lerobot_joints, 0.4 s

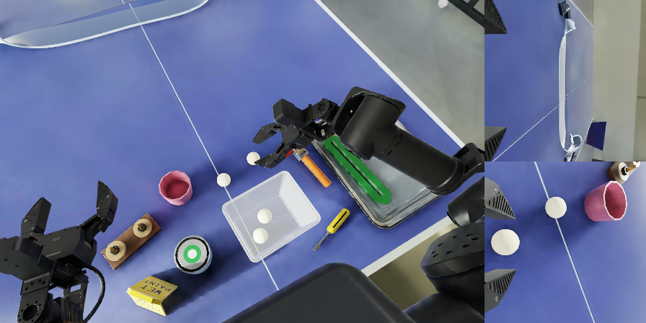R joints -9 -56 14 -119 -22 48 52, 452 -202 55, 27 58 -77, 91 -41 1, 67. L joints 7 7 14 -157 14 70 -10, 476 226 232, 95 -17 -28, -16 -99 3, 108. Camera 145 5 756, 39 -20 -90, -45 -89 0
{"right_j1.pos": -8.6, "right_j2.pos": -55.9, "right_j3.pos": 13.7, "right_j4.pos": -119.5, "right_j5.pos": -21.7, "right_j6.pos": 47.7, "right_j7.pos": 51.6, "right_grip.pos": 62, "left_j1.pos": 7.2, "left_j2.pos": 7.5, "left_j3.pos": 13.8, "left_j4.pos": -156.8, "left_j5.pos": 14.2, "left_j6.pos": 70.3, "left_j7.pos": -10.0, "left_grip.pos": 100}

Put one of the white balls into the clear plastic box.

{"right_j1.pos": -9.2, "right_j2.pos": -52.8, "right_j3.pos": 18.1, "right_j4.pos": -115.2, "right_j5.pos": -18.5, "right_j6.pos": 44.4, "right_j7.pos": 50.4, "right_grip.pos": 29, "left_j1.pos": 7.2, "left_j2.pos": 7.5, "left_j3.pos": 13.8, "left_j4.pos": -156.8, "left_j5.pos": 14.2, "left_j6.pos": 70.3, "left_j7.pos": -10.0, "left_grip.pos": 100}
